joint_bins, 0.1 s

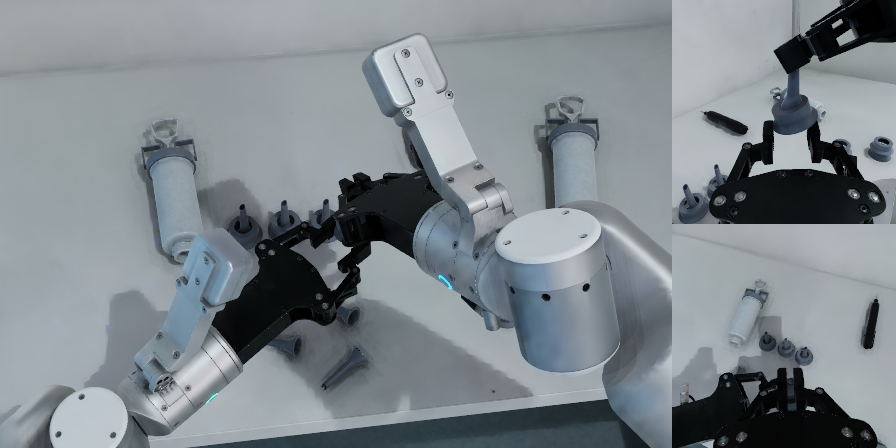R joints 48 17 -45 -98 73 56 -42, 576 12 214, 75 39 -53, 46 -89 0, 6. L joints -35 33 54 -77 -48 -17 -19, 570 24 149, 63 -77 10, -77 -63 0, 28. Camera 110 57 802, 59 -4 -81, -6 -100 0

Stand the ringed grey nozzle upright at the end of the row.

130 129 123 139 119 119 142 0 129 135 129 125 136 128 132 100
